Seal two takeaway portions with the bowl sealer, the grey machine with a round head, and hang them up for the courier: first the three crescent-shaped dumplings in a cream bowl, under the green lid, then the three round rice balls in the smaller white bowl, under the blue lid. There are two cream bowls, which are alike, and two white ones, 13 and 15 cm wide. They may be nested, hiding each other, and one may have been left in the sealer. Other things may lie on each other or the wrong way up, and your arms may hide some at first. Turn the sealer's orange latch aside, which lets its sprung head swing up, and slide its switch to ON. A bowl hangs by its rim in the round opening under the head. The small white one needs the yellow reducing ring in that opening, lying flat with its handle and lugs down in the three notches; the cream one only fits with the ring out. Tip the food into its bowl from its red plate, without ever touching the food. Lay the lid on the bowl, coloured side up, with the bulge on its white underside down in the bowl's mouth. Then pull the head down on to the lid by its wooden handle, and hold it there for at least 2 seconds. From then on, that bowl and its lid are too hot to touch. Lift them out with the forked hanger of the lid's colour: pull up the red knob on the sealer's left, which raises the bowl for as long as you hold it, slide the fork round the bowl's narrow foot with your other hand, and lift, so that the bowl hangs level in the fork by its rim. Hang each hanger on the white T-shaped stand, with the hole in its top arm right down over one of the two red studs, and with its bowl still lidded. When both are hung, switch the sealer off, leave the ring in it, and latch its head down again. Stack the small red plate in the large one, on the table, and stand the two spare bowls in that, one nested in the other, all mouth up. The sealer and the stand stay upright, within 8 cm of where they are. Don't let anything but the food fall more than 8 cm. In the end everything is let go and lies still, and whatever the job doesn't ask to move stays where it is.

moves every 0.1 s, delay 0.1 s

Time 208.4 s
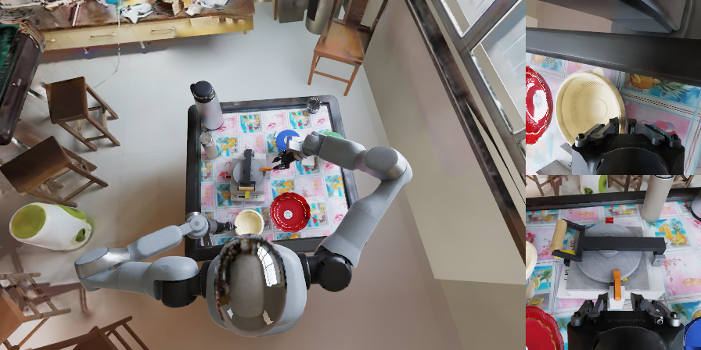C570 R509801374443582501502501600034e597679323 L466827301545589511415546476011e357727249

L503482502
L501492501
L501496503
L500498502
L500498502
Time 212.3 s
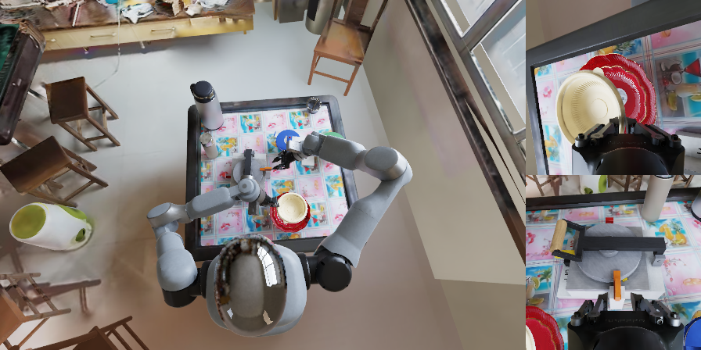C570 R509801374443582501502501600034e597679323 L520815325547588497412547507011e399755296

L499525496
L499521497
L499519497
L500513498
L500509498
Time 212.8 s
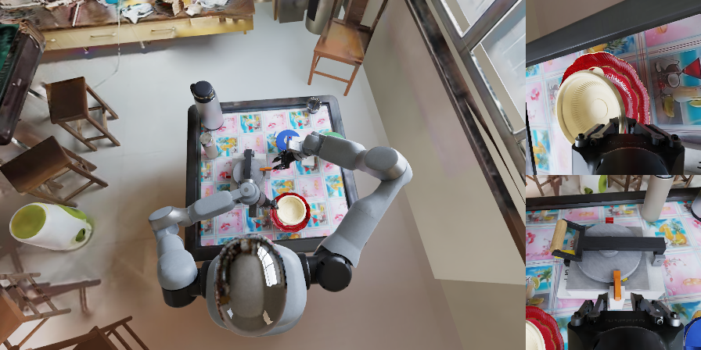C570 R509801374443582501502501600034e597679323 L520825324547588497412547507011e399758293

L500504498
L499502498e498497502
L500501498e498497502
hold
hold
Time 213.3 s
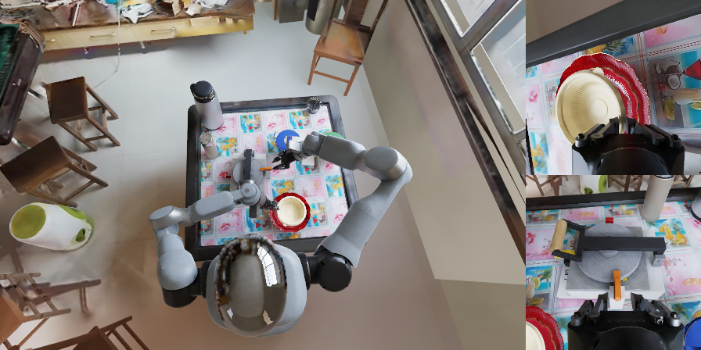C570 R509801374443582501502501600034e597679323 L520826324547588496412547507011e399758293

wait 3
L499500500500500500518
L499500500500500500518
L499499500500500500515
L499497500500500500505
L495489500
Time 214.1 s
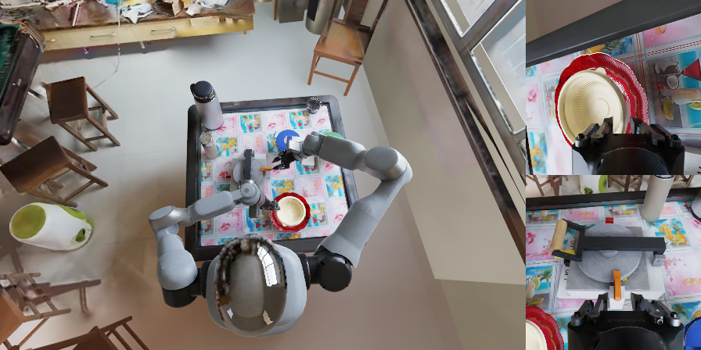C570 R509801374443582501502501600034e597679323 L520827324547588496412547506027e398757293

L491481501
L487473502
L486469502
L486468502
L486467502
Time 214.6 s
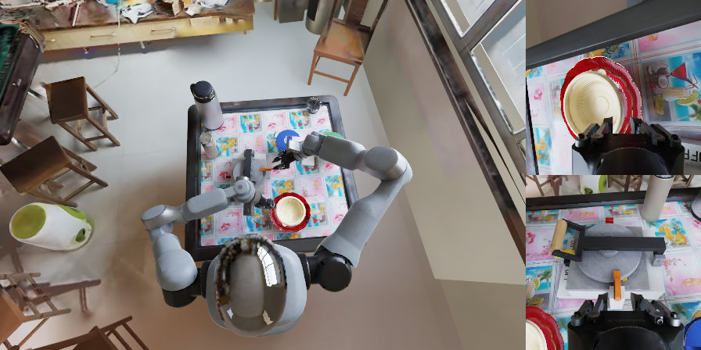C570 R509801374443582501502501600034e597679323 L514816324547588496412547506027e393753294

L485468501
L485468502e483476506
L487471502e484475507
L488475502
L493484499
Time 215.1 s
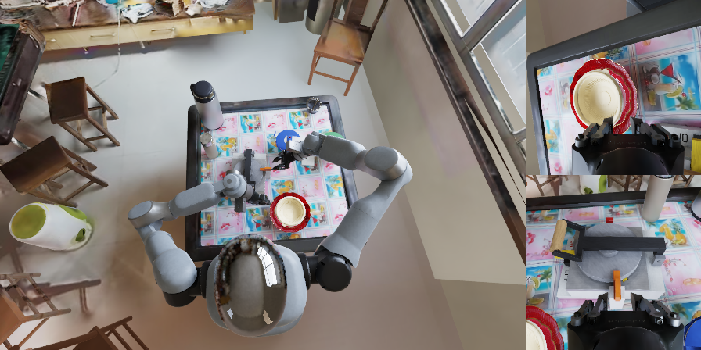C570 R509801374443582501502501600034e597679323 L506801325547588496412547506027e386743296

L496490500
L498496499e496490503
L499498500e496491503
hold
hold
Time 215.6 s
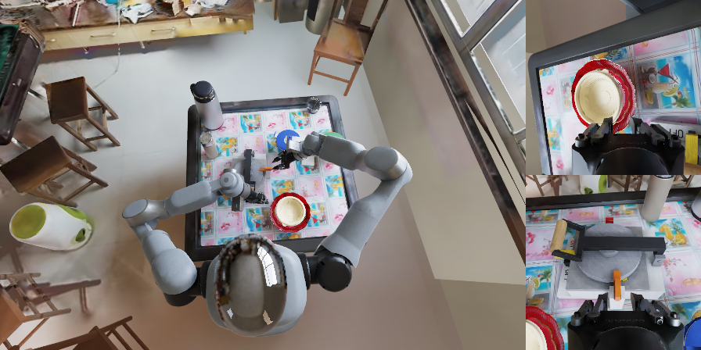C570 R509801374443582501502501600034e597679323 L504798325547588496412547506027e383739296

hold
hold
hold
hold
hold
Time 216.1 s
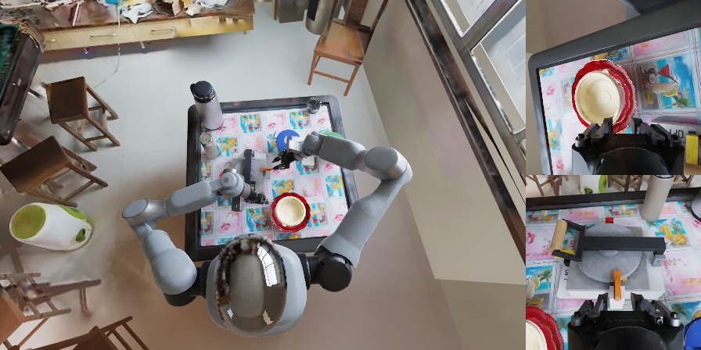C570 R509801374443582501502501600034e597679323 L504798325547588496412547506027e383739296

hold
hold
hold
hold
hold
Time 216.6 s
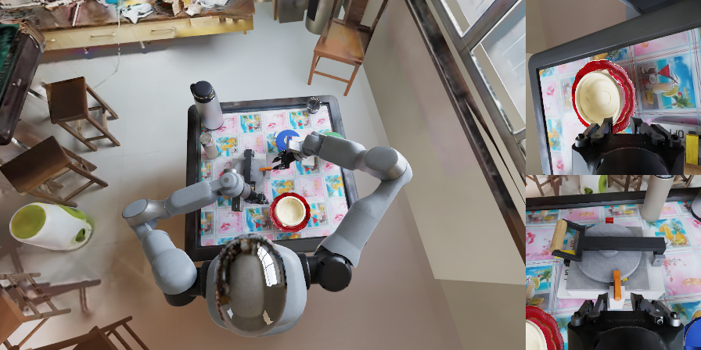C570 R509801374443582501502501600034e597679323 L505798325547588496412547507027e383739296

hold
hold
hold
hold
hold
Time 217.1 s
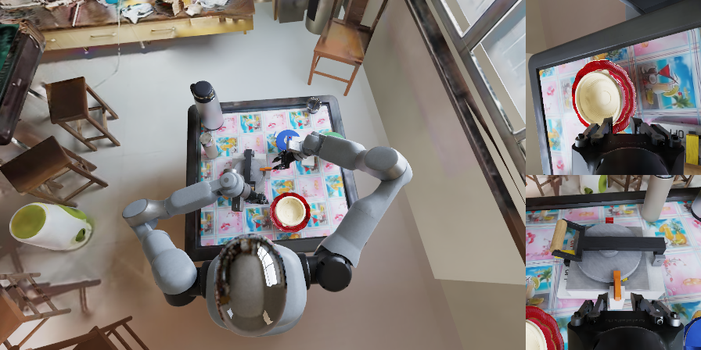C570 R509801374443582501502501600034e597679323 L505798325547588496412547507027e383739296

done
